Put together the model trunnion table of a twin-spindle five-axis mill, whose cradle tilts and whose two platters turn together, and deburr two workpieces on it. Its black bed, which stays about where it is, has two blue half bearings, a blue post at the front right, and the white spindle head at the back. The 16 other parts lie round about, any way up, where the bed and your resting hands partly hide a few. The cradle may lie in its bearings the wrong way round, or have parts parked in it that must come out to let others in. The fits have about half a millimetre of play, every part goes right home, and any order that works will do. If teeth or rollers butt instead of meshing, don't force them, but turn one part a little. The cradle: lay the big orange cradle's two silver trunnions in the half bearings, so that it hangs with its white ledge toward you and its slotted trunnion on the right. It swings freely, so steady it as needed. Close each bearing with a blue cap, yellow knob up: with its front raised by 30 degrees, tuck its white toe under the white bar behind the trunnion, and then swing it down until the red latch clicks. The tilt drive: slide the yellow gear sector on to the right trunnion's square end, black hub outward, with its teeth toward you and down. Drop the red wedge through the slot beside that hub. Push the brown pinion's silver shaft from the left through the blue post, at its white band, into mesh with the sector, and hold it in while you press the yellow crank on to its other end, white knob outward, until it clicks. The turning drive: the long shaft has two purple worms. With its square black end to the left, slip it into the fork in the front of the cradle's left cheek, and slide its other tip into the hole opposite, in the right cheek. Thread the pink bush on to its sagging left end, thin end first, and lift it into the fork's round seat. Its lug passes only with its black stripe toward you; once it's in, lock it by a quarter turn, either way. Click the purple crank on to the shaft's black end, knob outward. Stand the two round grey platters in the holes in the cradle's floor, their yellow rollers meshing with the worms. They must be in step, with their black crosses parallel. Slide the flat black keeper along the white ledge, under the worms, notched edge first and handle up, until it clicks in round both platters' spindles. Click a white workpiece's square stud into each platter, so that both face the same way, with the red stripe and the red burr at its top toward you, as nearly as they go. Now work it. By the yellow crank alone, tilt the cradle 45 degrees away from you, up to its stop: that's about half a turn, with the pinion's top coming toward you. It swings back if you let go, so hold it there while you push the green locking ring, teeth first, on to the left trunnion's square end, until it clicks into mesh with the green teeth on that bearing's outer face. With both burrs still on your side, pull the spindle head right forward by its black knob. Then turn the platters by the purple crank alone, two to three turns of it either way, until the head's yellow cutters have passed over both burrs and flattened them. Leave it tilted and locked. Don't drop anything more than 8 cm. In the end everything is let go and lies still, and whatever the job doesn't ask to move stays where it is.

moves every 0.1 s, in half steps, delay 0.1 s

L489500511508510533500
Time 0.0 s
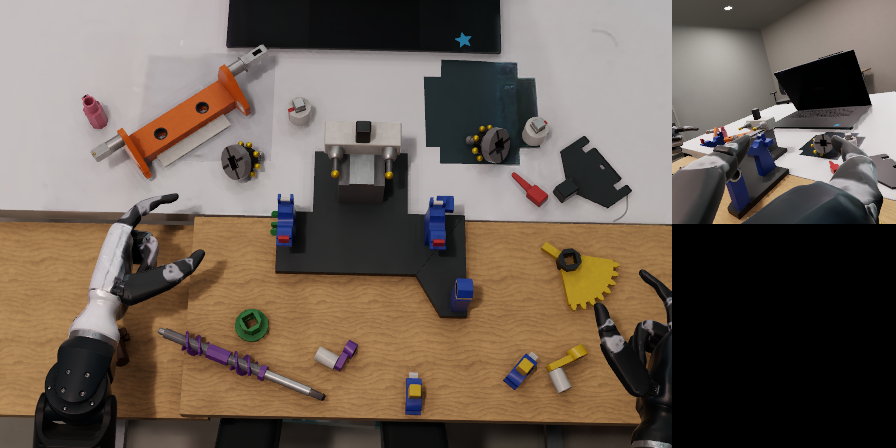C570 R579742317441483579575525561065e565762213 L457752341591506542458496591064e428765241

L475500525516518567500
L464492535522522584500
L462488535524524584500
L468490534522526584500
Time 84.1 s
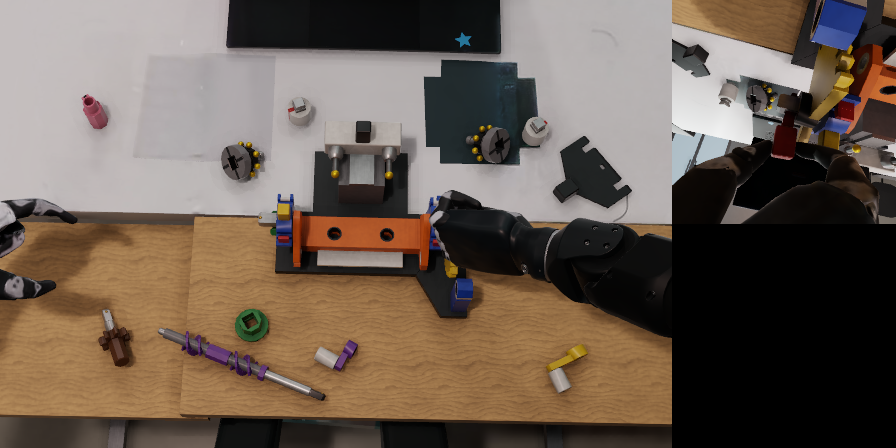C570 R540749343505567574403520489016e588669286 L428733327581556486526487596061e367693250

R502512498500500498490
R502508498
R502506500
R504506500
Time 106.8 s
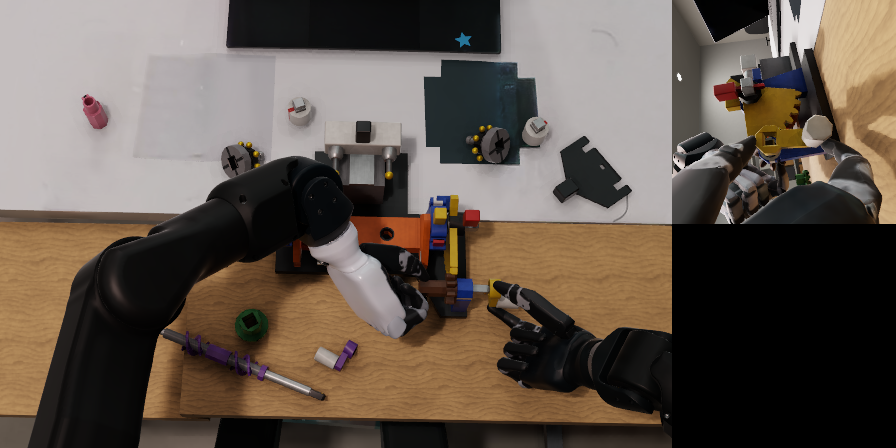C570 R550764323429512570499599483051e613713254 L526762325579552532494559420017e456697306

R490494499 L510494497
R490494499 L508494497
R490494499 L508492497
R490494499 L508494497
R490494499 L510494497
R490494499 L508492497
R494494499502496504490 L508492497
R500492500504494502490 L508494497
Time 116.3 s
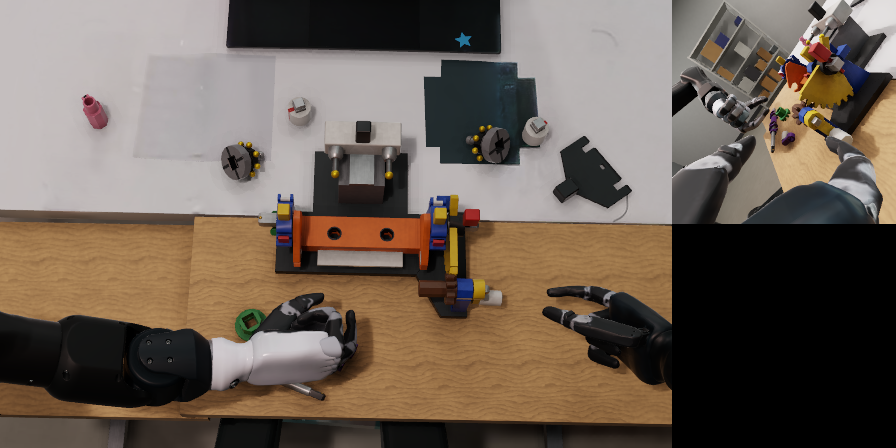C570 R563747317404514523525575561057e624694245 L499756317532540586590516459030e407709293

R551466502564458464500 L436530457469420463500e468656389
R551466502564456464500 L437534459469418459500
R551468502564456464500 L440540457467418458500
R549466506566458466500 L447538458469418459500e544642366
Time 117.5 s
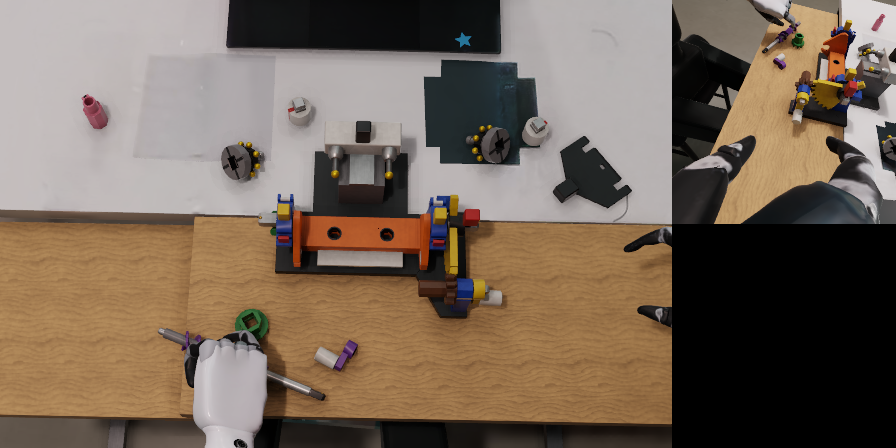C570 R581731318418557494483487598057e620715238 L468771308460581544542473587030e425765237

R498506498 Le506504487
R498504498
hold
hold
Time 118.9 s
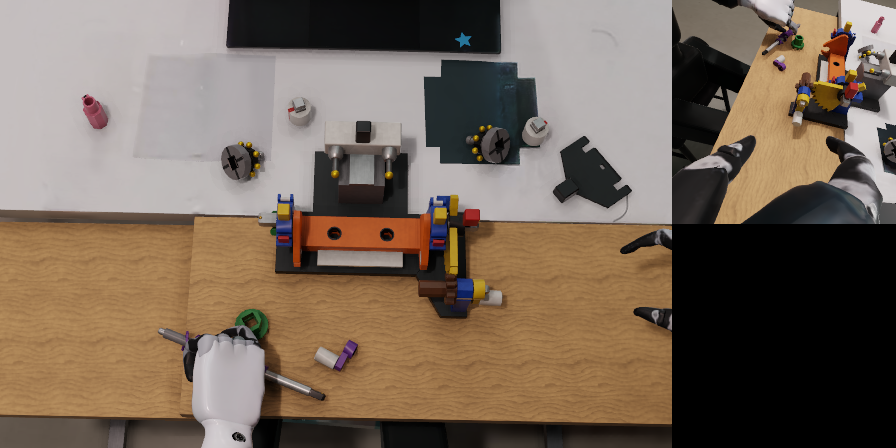C570 R580732318418557493483487598058e619716237 L467774310460581544542473587023e428767232

L498502500500500500489
L498502500500500500489
L498500500500498500489
L500486500
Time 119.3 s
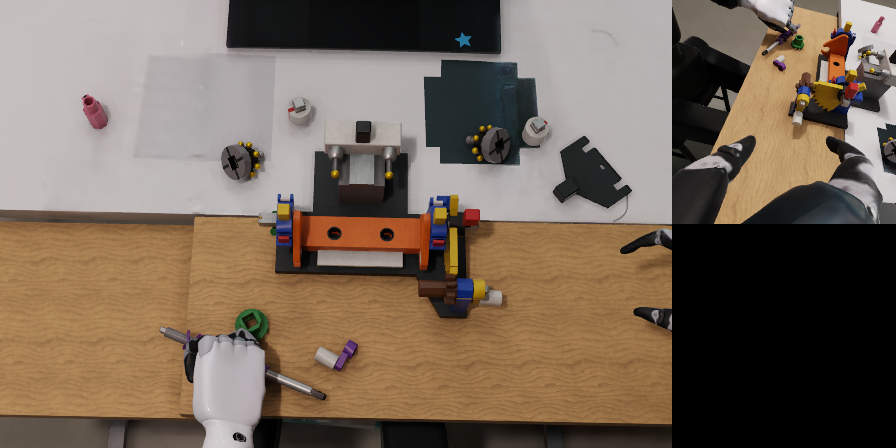C570 R580732318418557493483487598058e619716237 L467774310461581544541473587016e429767231

L502470500
L502452500
L502440504e541508487
L501456506e536508482
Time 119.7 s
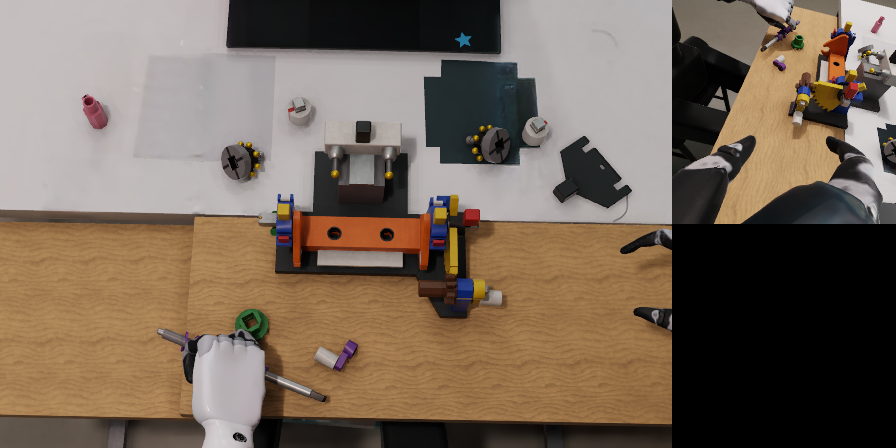C570 R580732318418557493483487598058e619716237 L467770309459581542542476587016e430767232

L500482502
hold
L498496500
L498496500
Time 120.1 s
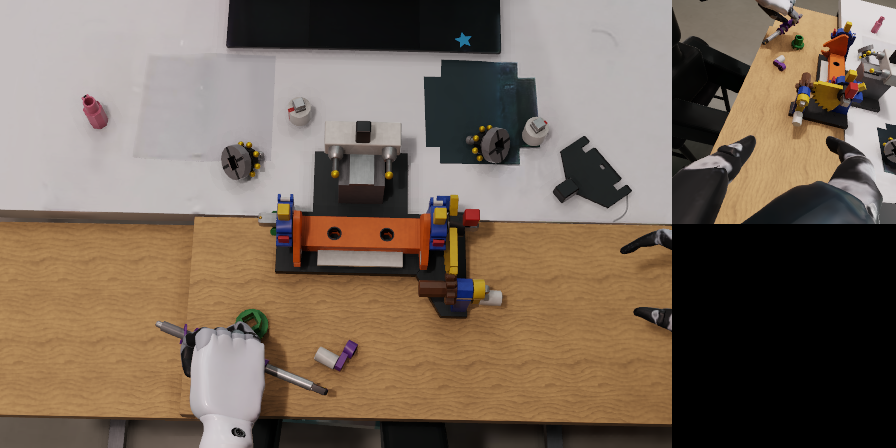C570 R580732318418557493483487598058e619716237 L468766310460581543541474587016e433768231

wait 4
L513488508504526516490
L528478515506550530490
L529470521509560537490e426478553
L529464525511562539490e426470567
L529464525511560537490
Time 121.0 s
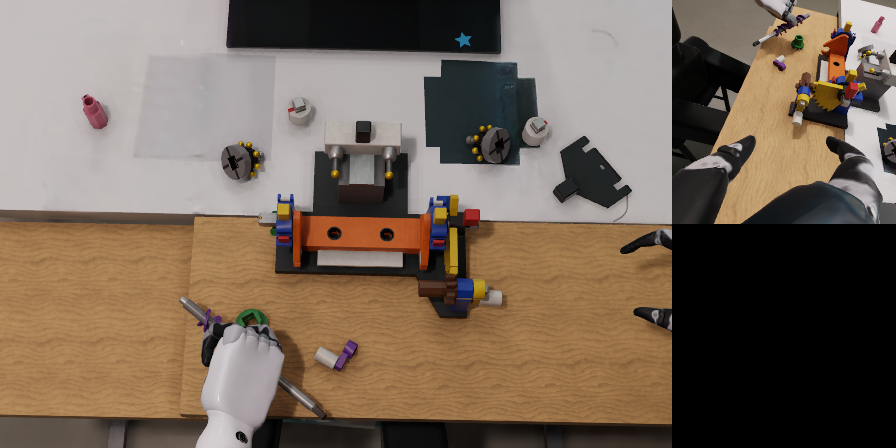C570 R580732318418557493483487598058e619716237 L474763311462573557571483568016e424765238

L526460529513560539490
L528460529513560539490e416418625
L528462529513560539490e421398632
L528462531513562541490
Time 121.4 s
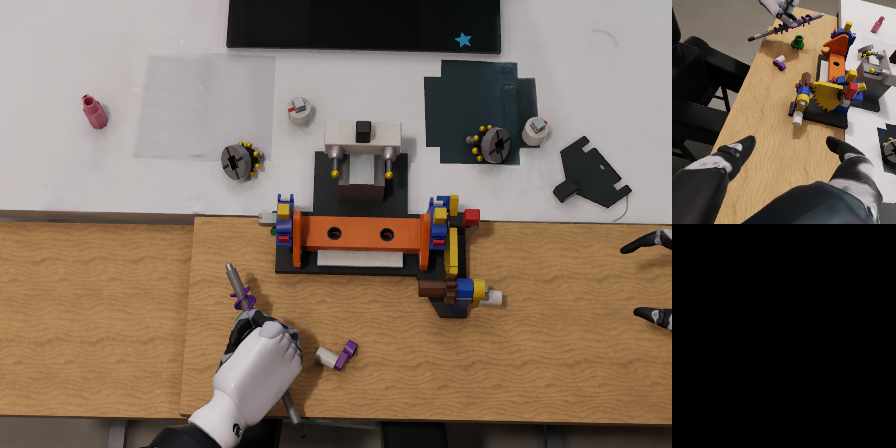C570 R580732318418557493483487598058e619716237 L480759314474562574595501532016e410754255

L526464533513562541490
L526468535513560539490
L524470535513558539490e477354614
L526474535513558539490e494334614
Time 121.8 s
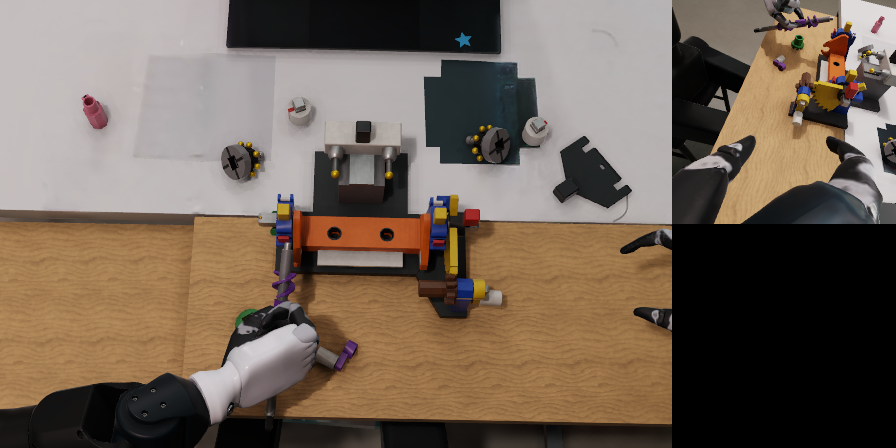C570 R580732318418557493483487598058e619716237 L488755316497553585596525488016e402733276

L525472541515558540490
L525472543515558539490
L527474541515558539490
L529478543517558538490
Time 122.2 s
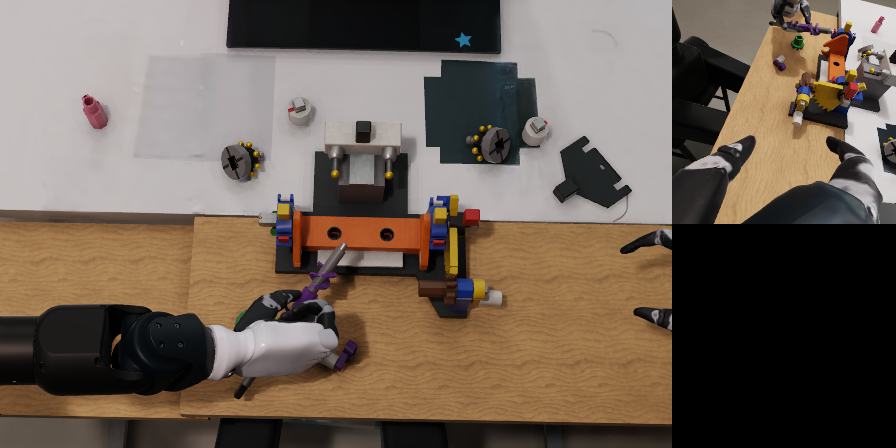C570 R580732318418557493483487598058e619716237 L494754319521551583573548452016e405705293

L533480542517560538490
L539482536515560539490
L539482536514558537490e607402533
L538486534512556535490e612414525
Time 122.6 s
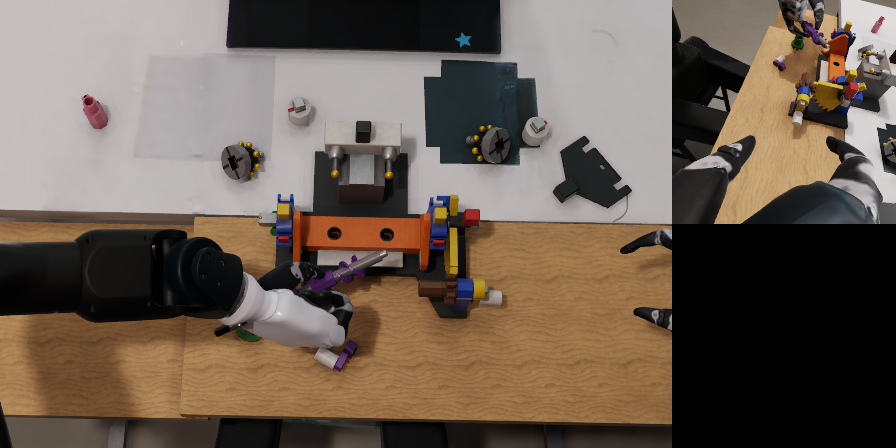C570 R580732318418557493483487598058e619716237 L499753324542554573533566433016e419685303

L536490532512554533490
L532500528511538523490
L525514521508522513490
L512530513503510508490e549498504
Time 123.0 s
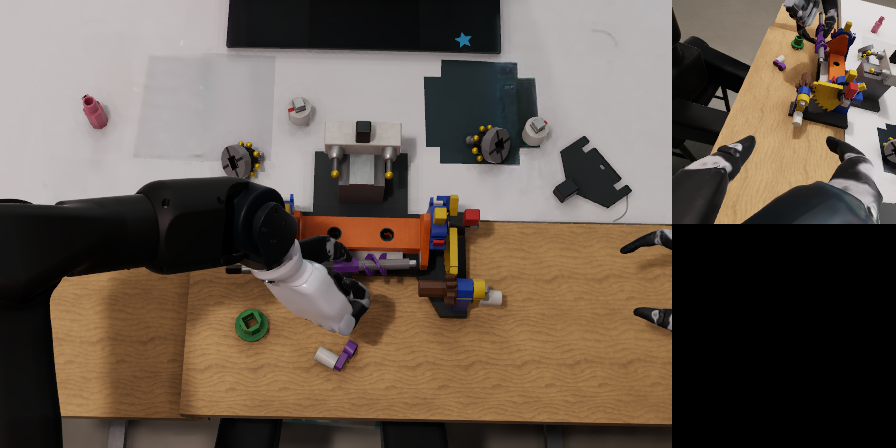C570 R580732318418557493483487598058e619716237 L504754329553559561497573432016e437676306

L505540509e537506504
L499526508
L501508506
L502498504
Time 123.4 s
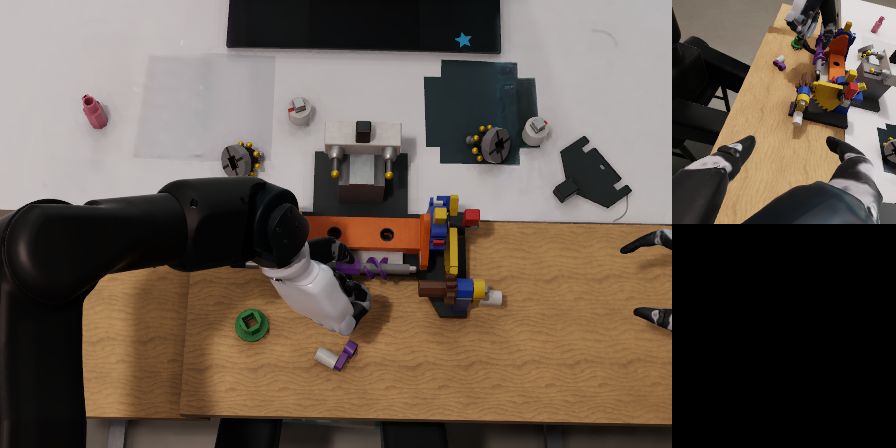C570 R580732318418557493483487598058e619716237 L504759330553561560492573433016e443677307

L504498503
L504498502
hold
hold
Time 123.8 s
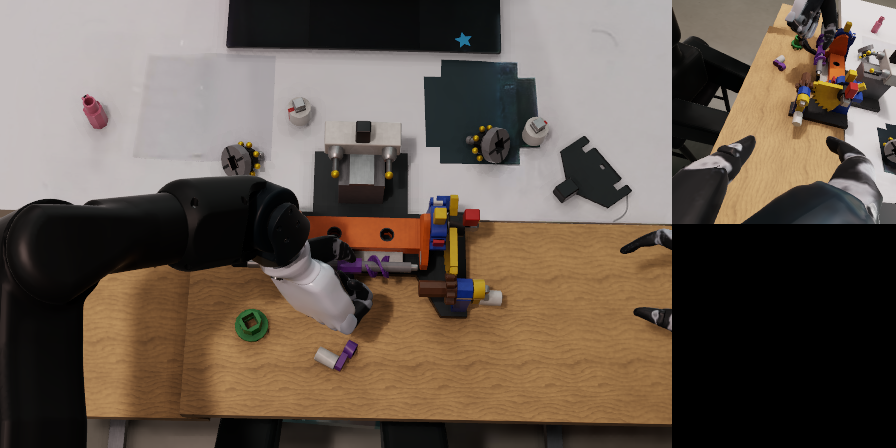C570 R580732318418557493483487598058e619716237 L505759330553560560492574433016e443677307

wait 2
L500512500
L502520500
L502526500
L500520500
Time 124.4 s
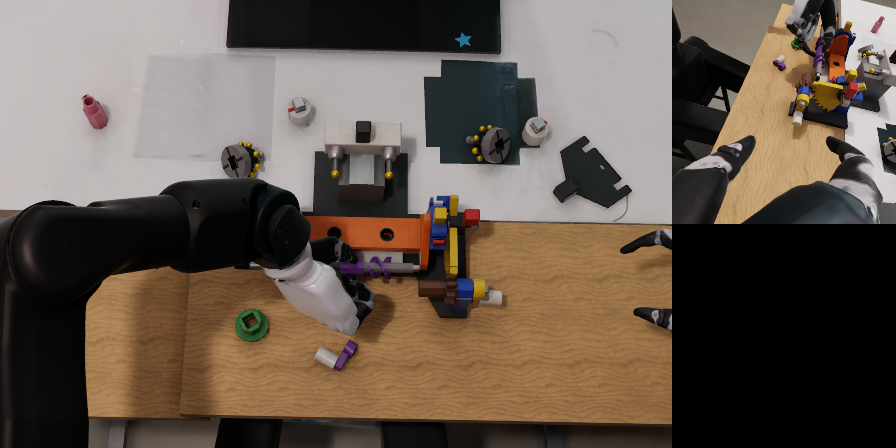C570 R580732318418557493483487598058e619716237 L505761330553560560493574433016e443678307

L500518500e518500500
L500516502e522498499
L500518502500500504490
L503512506
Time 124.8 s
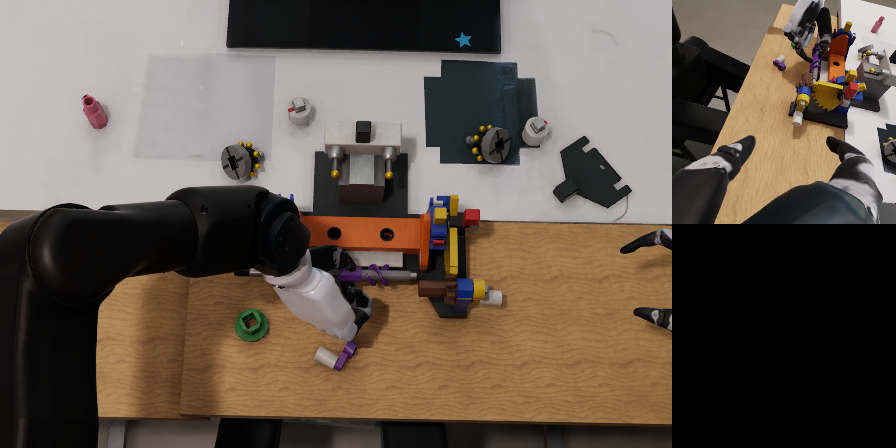C570 R580732318418557493483487598058e619716237 L505766330553561560493573432016e446680307

L504510502
L500506502
L500504500
hold
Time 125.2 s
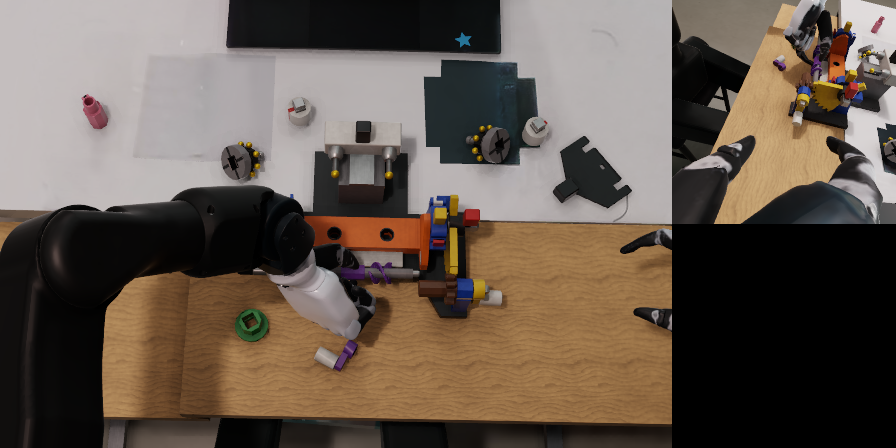C570 R580732318418557493483487598058e619716237 L506766331552560560493574433016e447680307

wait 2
L499502508
L500500514
L500500516
L500500514
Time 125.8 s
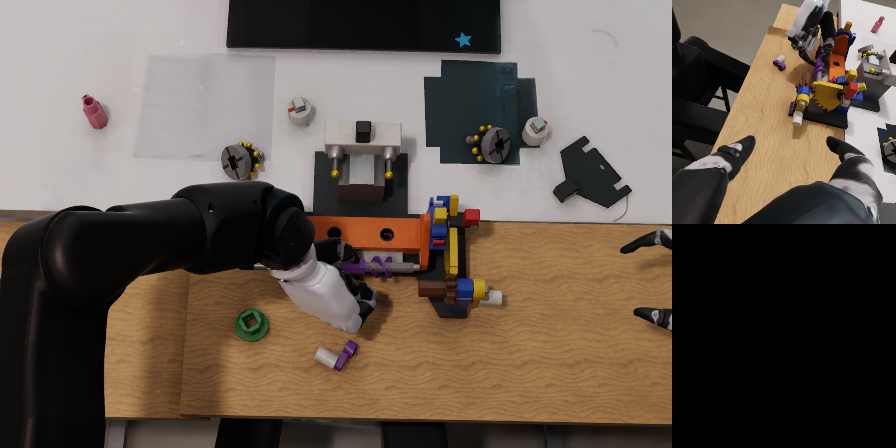C570 R580732318418557493483487598058e619716237 L506766332552560561494574433016e447681307

L500500516498502502490
L500500516
L501500512
hold
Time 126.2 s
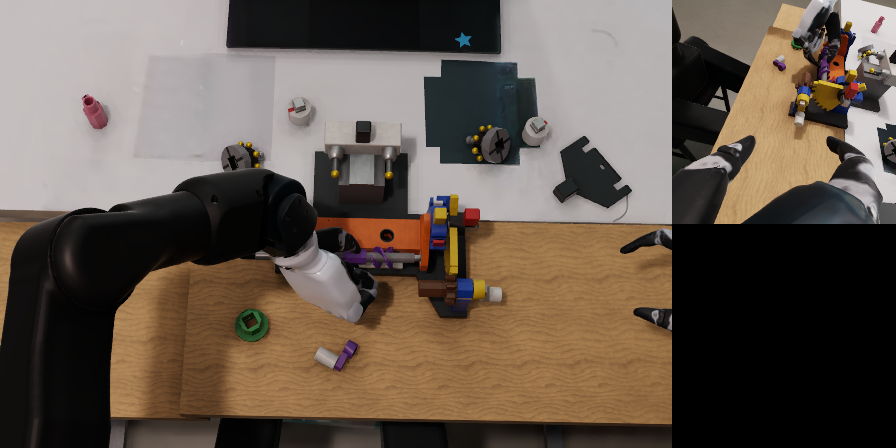C570 R580732318418557493483487598058e619716237 L506766335552560560493573432016e449682307

hold
hold
hold
L502500500
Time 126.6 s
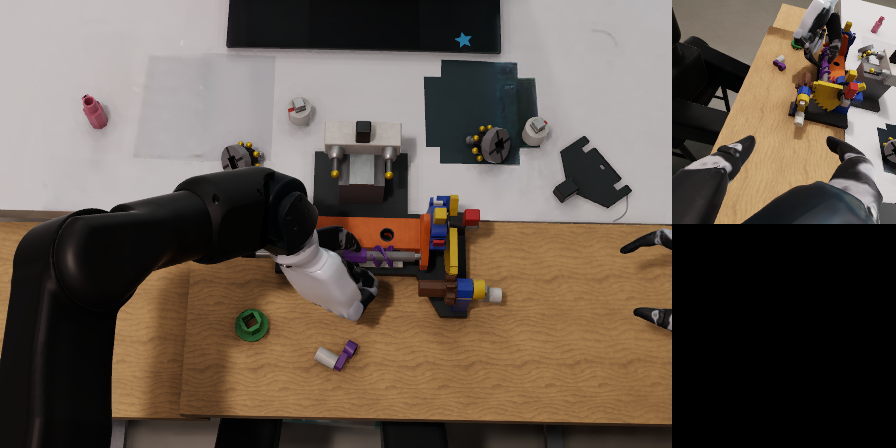C570 R580732318418557493483487598058e619716237 L506766336552561560493573432016e449682307

L506502499496498498490
L508502501
L510500501
L514498496
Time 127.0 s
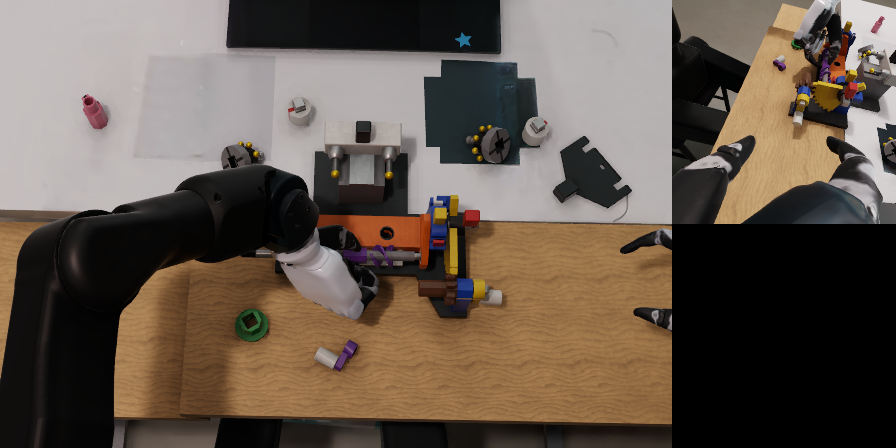C570 R580732318418557493483487598058e619716237 L506767336552562560493573432016e450683307

L518498496
L514498496
L506498499
L506498497
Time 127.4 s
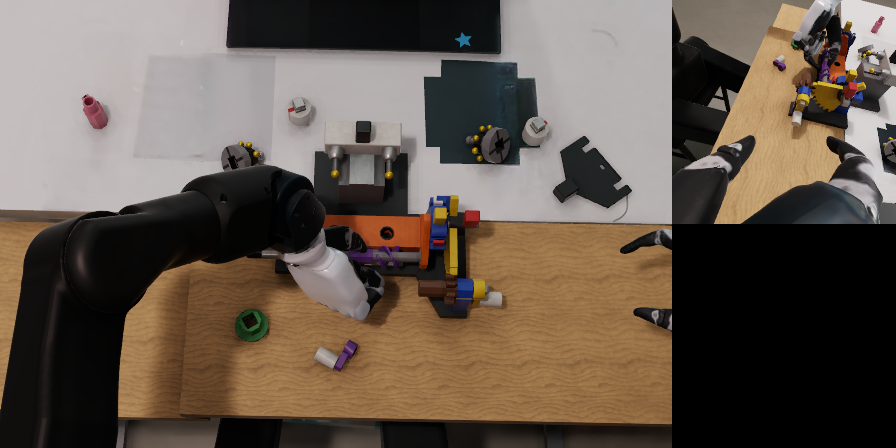C570 R580732318418557493483487598058e619716237 L508767336552561559493572431016e451683307

L506498497
L506498497
L506498499
L504498500
L504498498
L504498498
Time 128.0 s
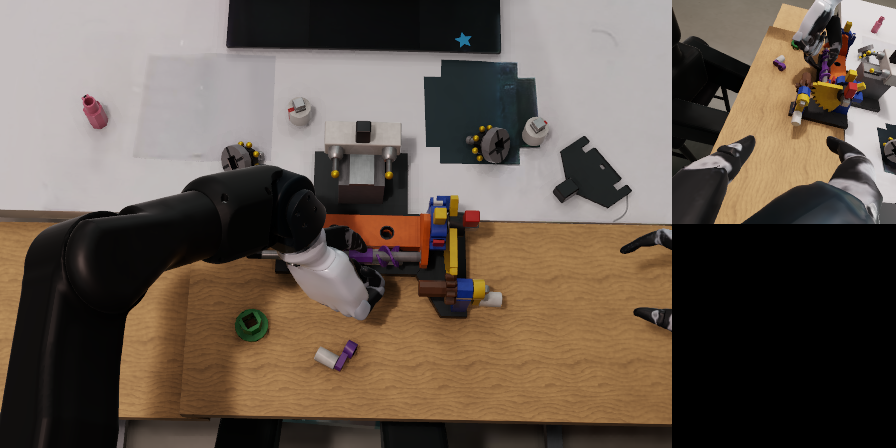C570 R580732318418557493483487598058e619716237 L508767336551562560493572431016e451684307

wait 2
L502500500
L500502500500500502490
L500500500500500502523
L500500500500500500523
L500500500500500500514
L492502503500500502505
L490502503
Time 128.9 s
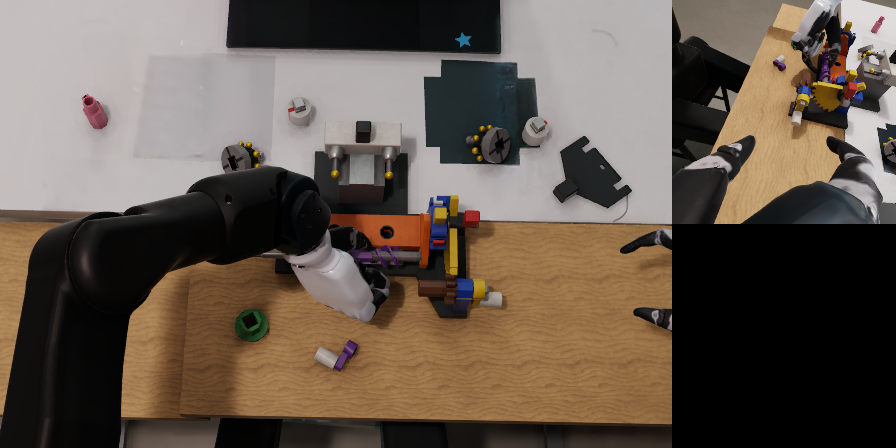C570 R580732318418557493483487598058e619716237 L510766335552562559493572431028e452684307

L492502503
L494500503
L479486490508500499500
L463472478514502496500
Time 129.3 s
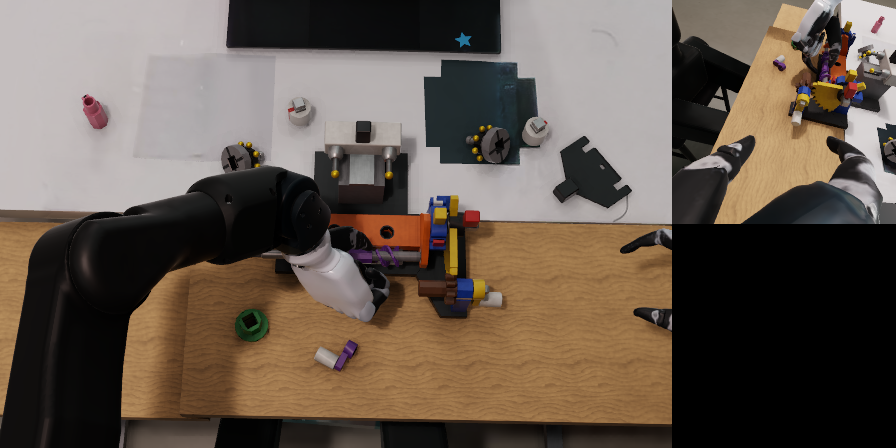C570 R580732318418557493483487598058e619716237 L509766334552561559494572431028e450683307

L450438490511486478506
L449410510507472461506
L443400527502458447508
L442400537499450438507
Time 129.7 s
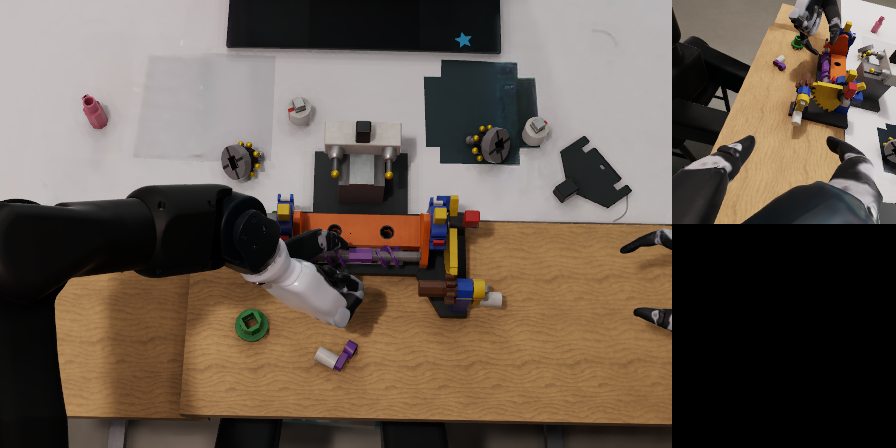C570 R580732318418557493483487598058e619716237 L502755333554548569515576436032e433676305

L431430543495442438505
L419464546489438441500
L411494547485436441500
L409506549485434441500
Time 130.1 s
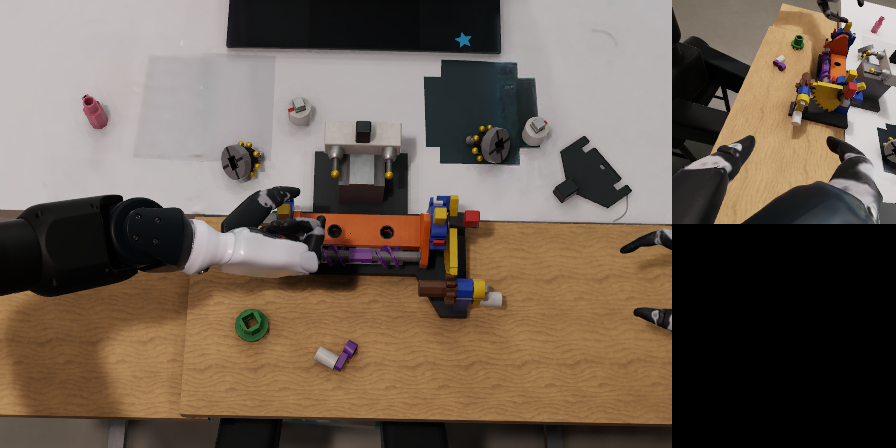C570 R580732318418557493483487598058e619716237 L491740343540529587567556451035e410680299

L409514549481432444500
L409518549479432444500
L413516549479434446500
L413518549476434449500e467590460
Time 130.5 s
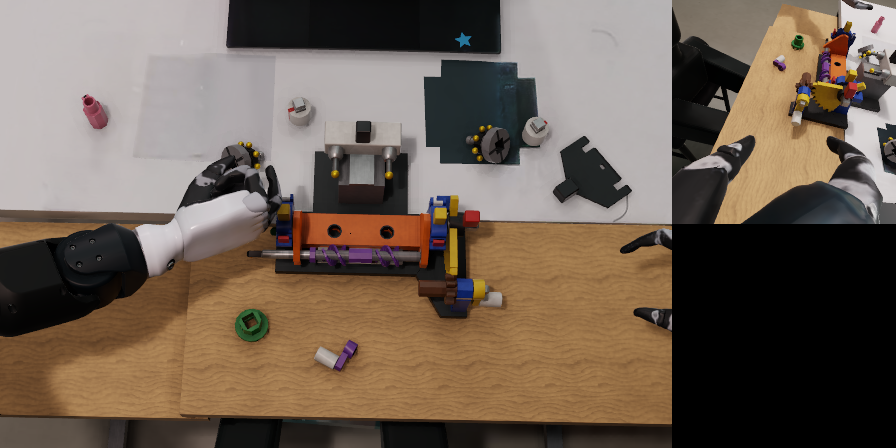C570 R580732318418557493483487598058e619716237 L475739354508530595598517487035e399694293

L415514551472434449500e475584461
L413514551468434450500
L417512550464436450500
L426504551462438452500e509544491
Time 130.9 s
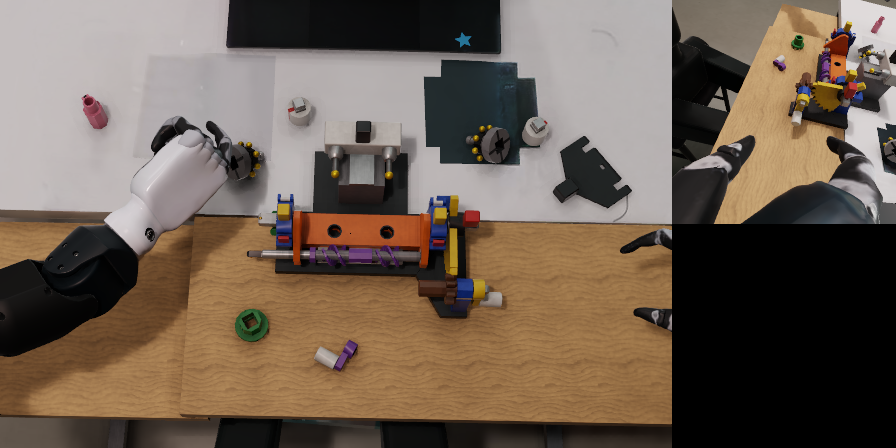C570 R580732318418557493483487598058e619716237 L458740366479551583593485533035e395706287

L430500553462438452500e518544498
L430506551462438450500
L433522548462442450500
L435528548462442452500
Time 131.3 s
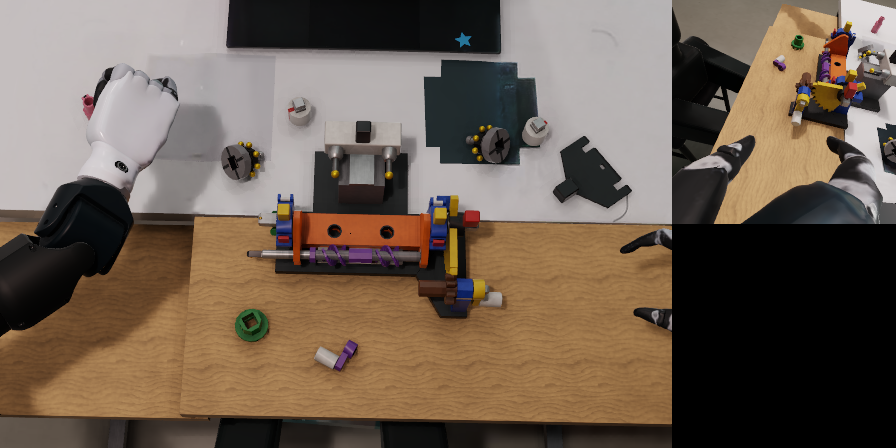C570 R580732318418557493483487598058e619716237 L443741376471580553562473574035e399712288

L445556543460446454500e559538521
L454574540460450452500e571542524
L465602528460458452500
L464618518461462458500
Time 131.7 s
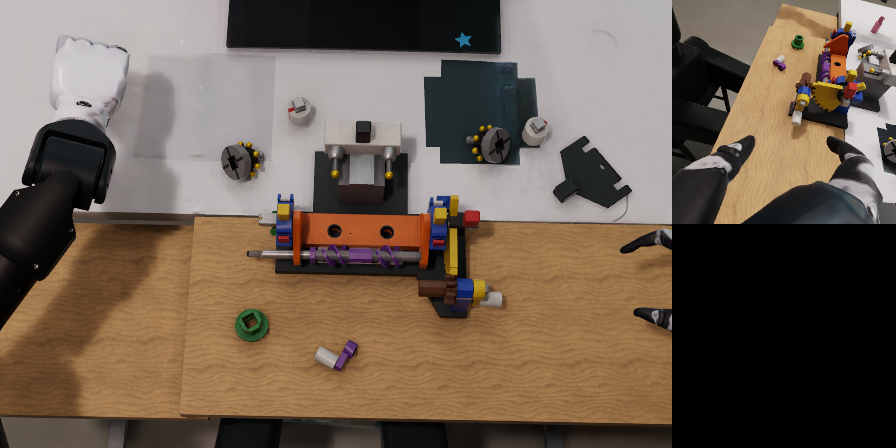C570 R580732318418557493483487598058e619716237 L432753385488597520523483596035e409717292

L467584512477476477500
L473546509493490491500
L487518506
L496506502
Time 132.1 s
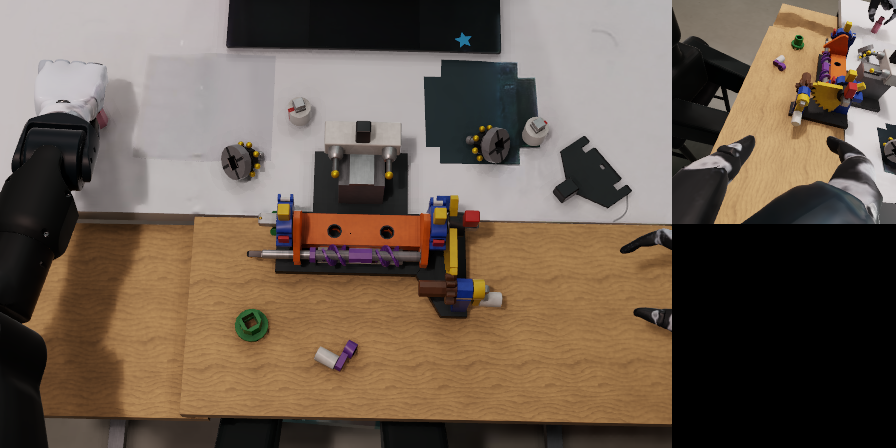C570 R580732318418557493483487598058e619716237 L425768386499600505507495600035e419719296

L504500502
L506498503
L506498501
L506498501
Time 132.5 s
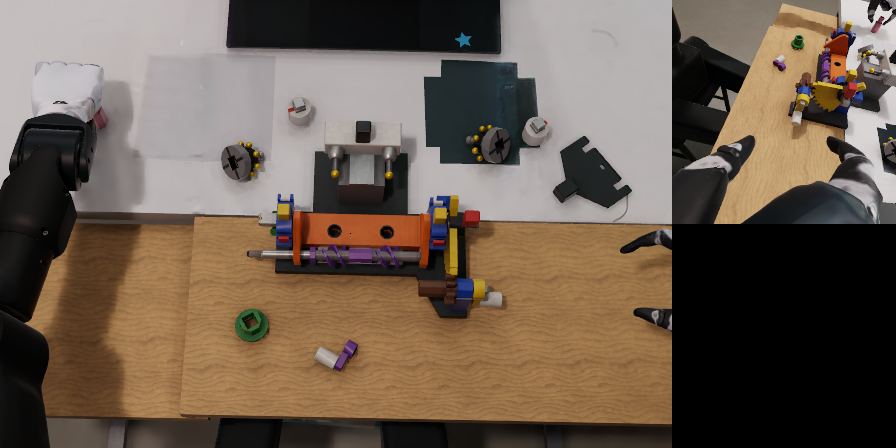C570 R580732318418557493483487598059e619716237 L424769386499600505507495600035e419719296

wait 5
L494506503
L491512505500502502500
L489512507
L491510507
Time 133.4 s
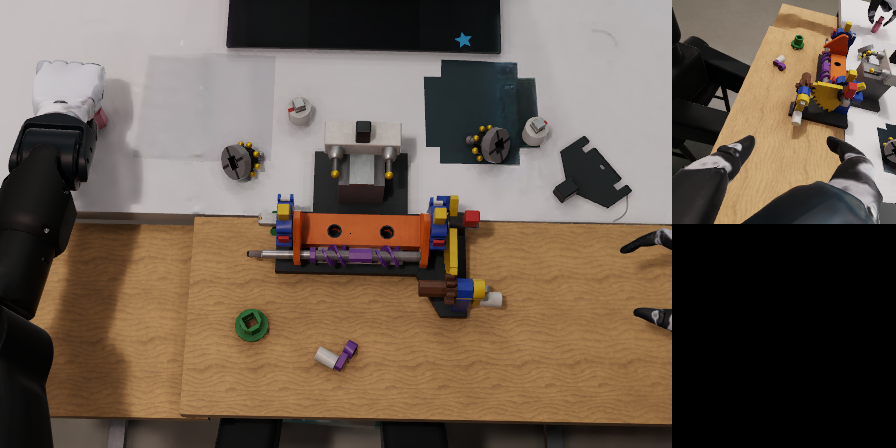C570 R580732318418557493483487598059e619716237 L424770387500600505508495600035e420718296

L497504506500500500469
L498500502500500500469
L498500500500500502489
L498500500500500502490
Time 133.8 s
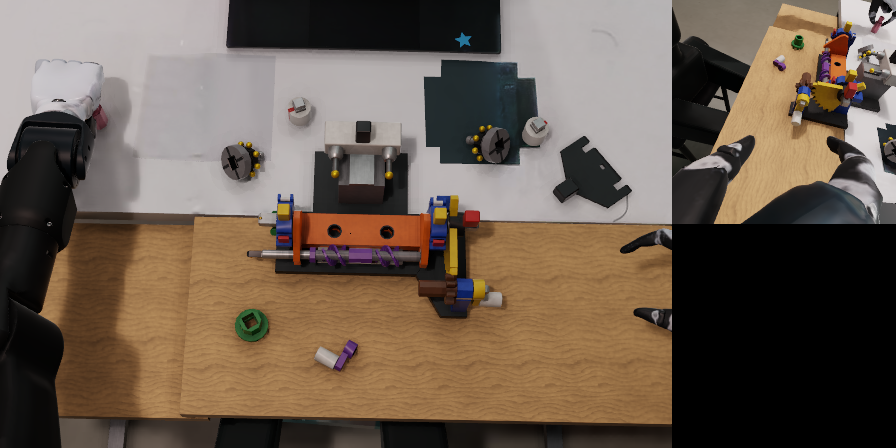C570 R580732318418557493483487598059e619716237 L423771388500600505508495600022e423718298

L496500498500500502490
L494484501
L492470499
L488456499500498500490
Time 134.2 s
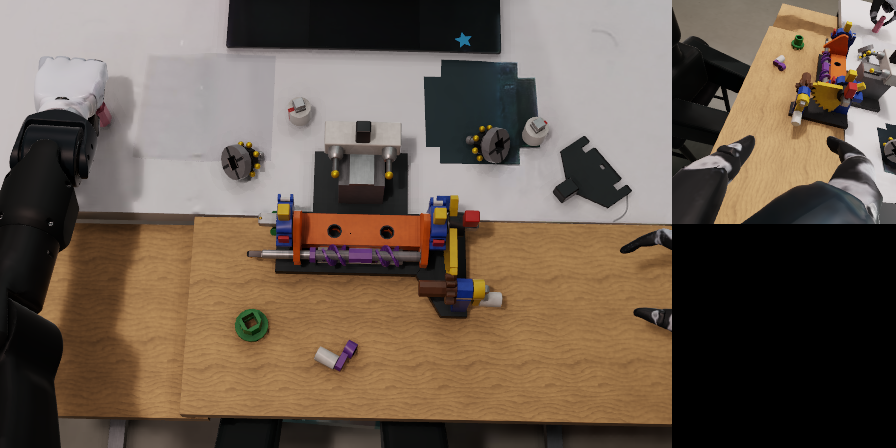C570 R580732318418557493483487598059e619716237 L425769388500600506509494599022e422717297

L488448499
L492466501
L496484502
L496496498
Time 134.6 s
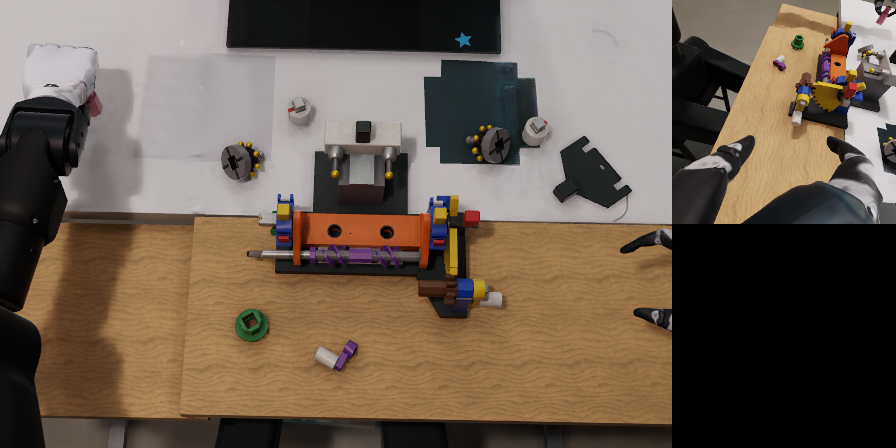C570 R580732318418557493483487598059e619716237 L424762388500600506509494599022e418715297

L496500498
L494500499
L494500499
L496500498
hold
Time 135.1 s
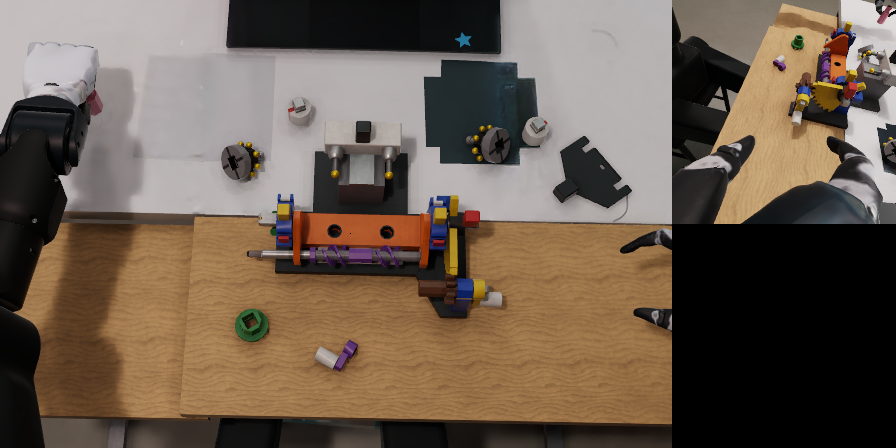C570 R580732318418557493483487598059e619716237 L424762389500600506509494599022e418715297

hold
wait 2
L530496452500518500490
L561492406498536500490
L574496376498548500490
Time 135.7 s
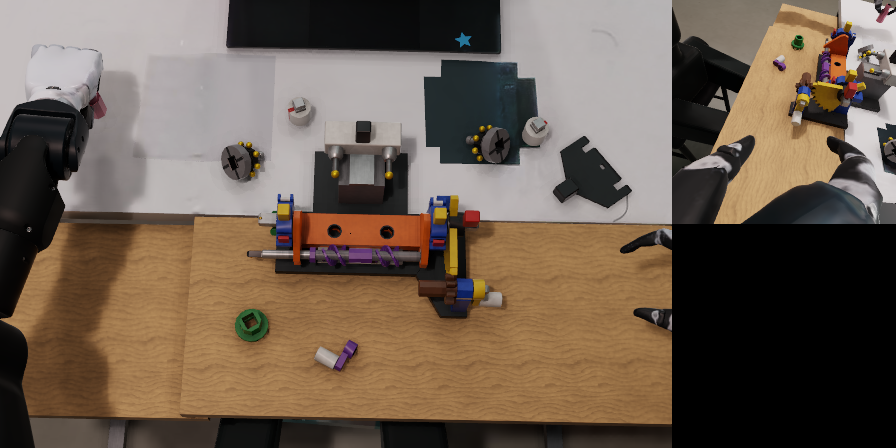C570 R580732318418557493483487598059e619716237 L428759384501600506515494599022e413717294

L574502364498550502490
L571502369498548502490
L571500375498546502490
L572498376498546502490e466524454
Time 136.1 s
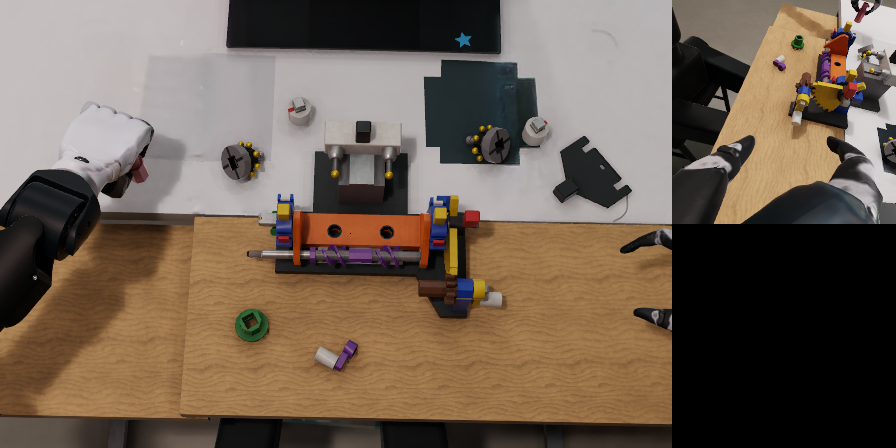C570 R580732318418557493483487598059e619716237 L443758360502600505545494589022e398722282

L576498376496548502490e475524461
L583500385498546500490
L588498395500546500490
L604502409500546500490
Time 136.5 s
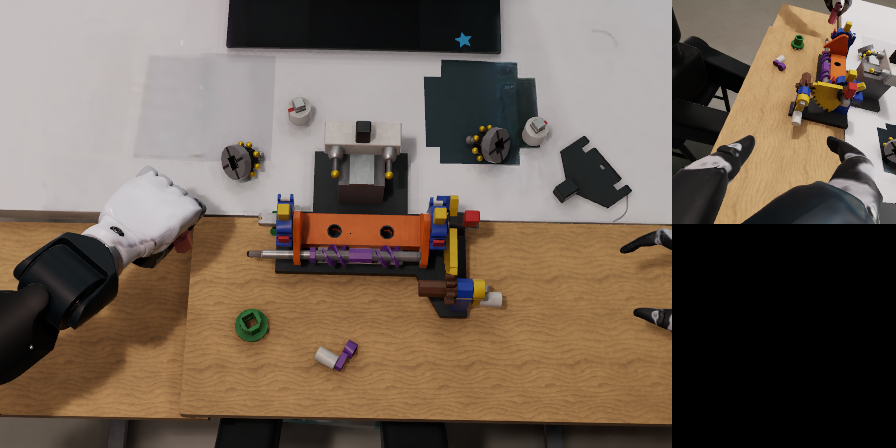C570 R580732318418557494483487598059e619716237 L458756338503600503570496571022e394725276

L617508421498544500490
L633510436498544500490
L643504446500544498490
L645504452502544498490
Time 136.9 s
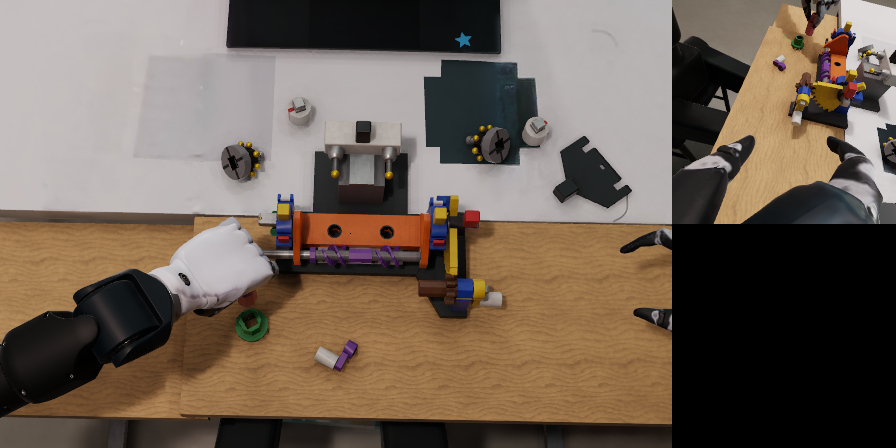C570 R580732318418557494483487598059e619716237 L480759323502600499587498549022e402729280

L645506452502544498490
L643506450500544498490
L643506450500542498490
L645504452502542498490
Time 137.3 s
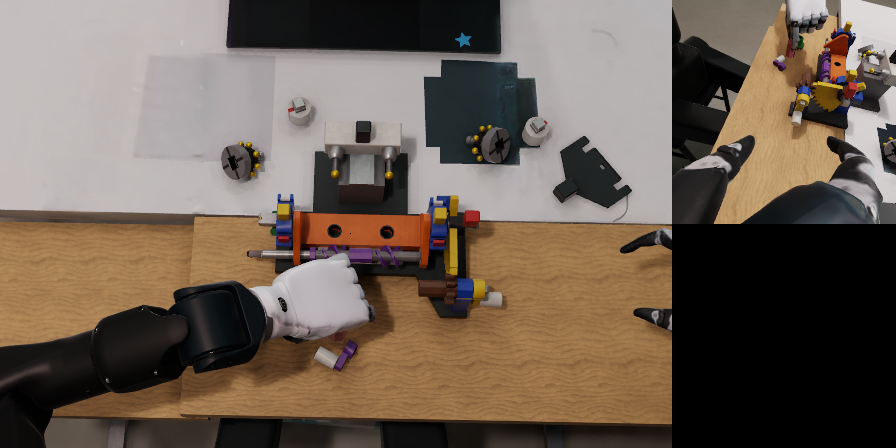C570 R580732318418557494483487598059e619716237 L506761313503600498597498522022e420732288

L645504450502544498490
L626508457502536498490
L604514463500530498490
L560528477500518498490
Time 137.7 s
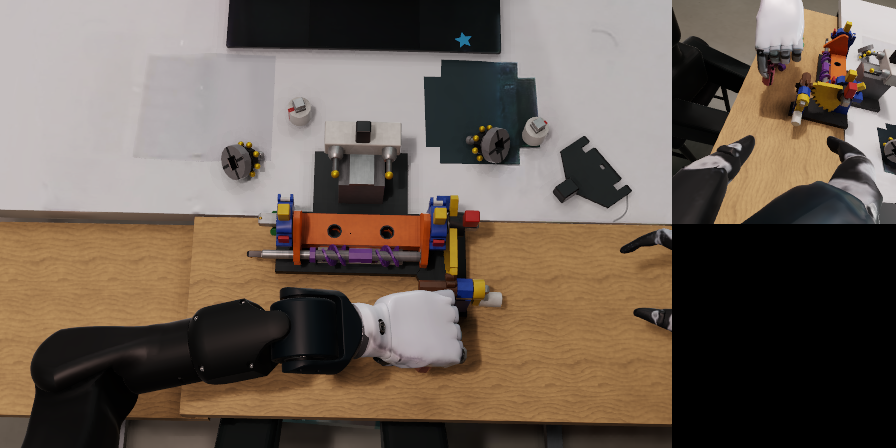C570 R580732318418557493483487598059e619716237 L530763304503600497600497497022e440732293

L525538491502506500490
L506528497e502498502
L503514496e499492506
L502502496
